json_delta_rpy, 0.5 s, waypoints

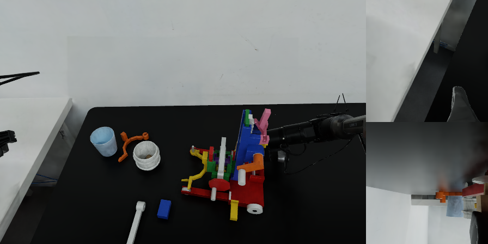R 450 -141 57, 17 87 -46, -98 18 -2, 13. L 284 412 292, 56 24 -79, 38 -93 -1, 37. Camera 20 25 635, 68 3 -73, -1 -100 -4

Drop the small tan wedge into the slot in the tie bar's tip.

{"right": {"position": {"x": 0.0, "y": 0.0, "z": -12.0}, "rotation": {"roll": -0.3, "pitch": 0.5, "yaw": -1.0}, "grip": 0.00}, "left": {"position": {"x": -0.2, "y": 0.6, "z": 0.0}, "rotation": {"roll": -0.4, "pitch": 0.2, "yaw": 0.0}, "grip": 0.36}}
